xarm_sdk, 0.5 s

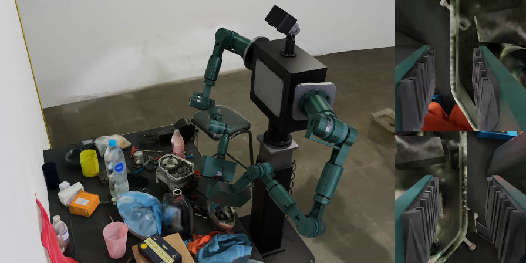R 337 138 108, 42 50 -75, 90 -13 42, 29. L 351 215 104, 35 -36 -86, -90 13 -42, 24. Camera 866 1413 1391, -28 -78 -56, -94 34 0
right.set_servo_cartesian([337.4, 138.4, 108.2, 151.0, -30.5, 97.5])
right.set_gripper_position(307)
left.set_servo_cartesian([351.2, 215.0, 103.8, -153.9, -16.2, -106.2])
left.set_gripper_position(255)

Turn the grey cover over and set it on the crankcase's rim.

right.set_servo_cartesian([345.4, 147.8, 95.0, 151.1, -30.6, 97.4])
right.set_gripper_position(198)
left.set_servo_cartesian([358.8, 207.9, 89.9, -153.5, -16.2, -106.2])
left.set_gripper_position(154)
